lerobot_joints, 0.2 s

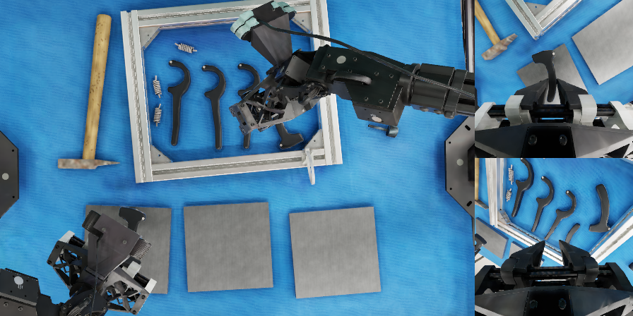R joints -18 11 21 15 43 34, 99 -51 92, -8 31 -95, 46 -83 -31, 29. L joints -35 2 34 22 57 -106, -123 178 81, 28 -16 -95, -52 -85 -2, 16. Camera 1 -3 836, 2 -1 -100, -2 -100 1
{"right_j1.pos": -18.1, "right_j2.pos": 11.4, "right_j3.pos": 20.6, "right_j4.pos": 15.1, "right_j5.pos": 43.0, "right_j6.pos": 33.8, "right_grip.pos": 46, "left_j1.pos": -35.0, "left_j2.pos": 2.5, "left_j3.pos": 34.2, "left_j4.pos": 22.2, "left_j5.pos": 57.0, "left_j6.pos": -105.9, "left_grip.pos": 25}

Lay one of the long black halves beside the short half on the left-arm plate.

{"right_j1.pos": -21.1, "right_j2.pos": 13.9, "right_j3.pos": 15.4, "right_j4.pos": 16.4, "right_j5.pos": 49.5, "right_j6.pos": 36.8, "right_grip.pos": 45, "left_j1.pos": -41.6, "left_j2.pos": 8.3, "left_j3.pos": 28.1, "left_j4.pos": 22.2, "left_j5.pos": 62.8, "left_j6.pos": -118.0, "left_grip.pos": 0}
